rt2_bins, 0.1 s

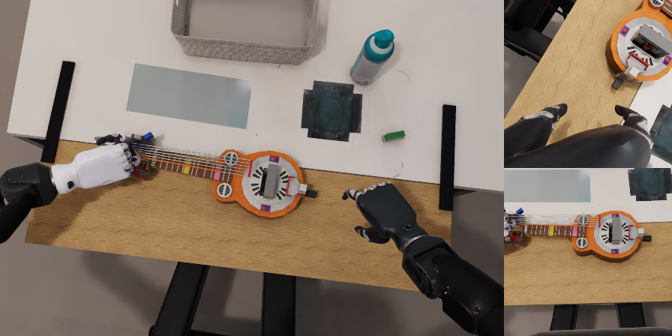R 413 -221 151, -10 34 -93, 86 51 9, 57, tips -17 84 170, -16 161 178, -33 104 137, -39 104 115, -53 104 115. L 485 265 129, 54 2 -84, -2 -100 -4, 18, tips 42 111 146, 41 158 145, 50 116 106, 63 116 91, 86 113 82. Camera 297 -33 1038, 20 3 -98, 14 -99 0

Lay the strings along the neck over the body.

0 128 128 128 128 128 128 22 128 128 128 128 128 128 128 128 128 128 128 128 128 128 128 128 126 126 126 129 126 255 128 128 128 128 128 128 128 128 128 128 128 128 128 128 128
